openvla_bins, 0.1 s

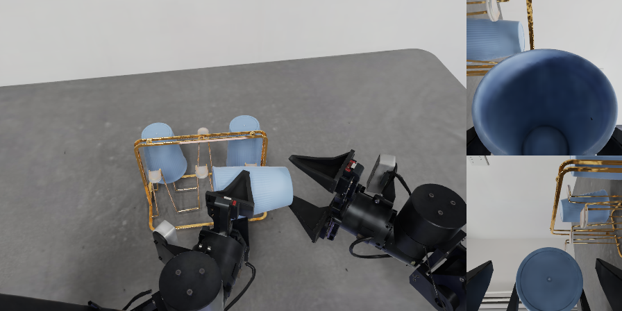R 89 40 543, -82 -42 38, -1 67 74, 88. L 15 57 533, 31 -70 64, 1 -67 -74, 74. Camera 623, 0 -67 -74

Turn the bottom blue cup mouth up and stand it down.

134 127 128 128 128 128 249 129 128 128 128 125 131 167
